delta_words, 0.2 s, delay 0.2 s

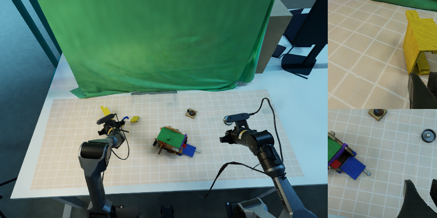R 265 767 386, -11 84 54, 98 -1 22, 24. L -330 983 576, -44 51 74, 86 0 51, 16. Camera 1027, -2 83 56, 100 2 0

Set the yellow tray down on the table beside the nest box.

R left 1 up 6 away 2 tipaway 1 tipleft 1 close 1 L left 1 up 3 away 1 tipaway 1 open 1
